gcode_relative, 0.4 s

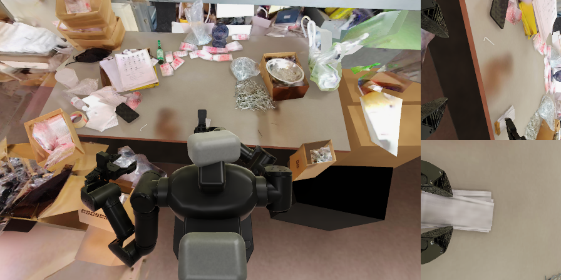R 500 51 25, 59 -1 -81, -3 -100 -1, 49. L 268 436 142, 75 -34 -58, -40 -92 2, 92. Camera -192 -2 1231, 46 1 -89, -1 -100 -1

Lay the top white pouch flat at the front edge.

T1 G91 G1 X0.2 Y-0.9 Z-1.0 A-0.3 B0.2 C2.9 S70.3
